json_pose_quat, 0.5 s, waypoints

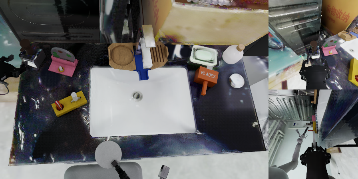R 179 -43 189, 82 57 -3, 2 -8 -100, 9. L 553 301 255, 78 -37 -50, -43 -90 -1, 49. Camera 161 -5 1012, 34 -14 -93, -7 -99 13
{"right": {"position": [0.179, -0.043, 0.189], "rotation": [0.604, -0.648, 0.306, -0.348], "gripper": 0.009}, "left": {"position": [0.553, 0.301, 0.255], "rotation": [0.106, 0.843, -0.194, 0.490], "gripper": 0.049}}

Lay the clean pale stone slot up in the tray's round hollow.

{"right": {"position": [0.241, -0.064, 0.229], "rotation": [0.435, -0.725, 0.152, -0.511], "gripper": 0.000}, "left": {"gripper": 0.050}}
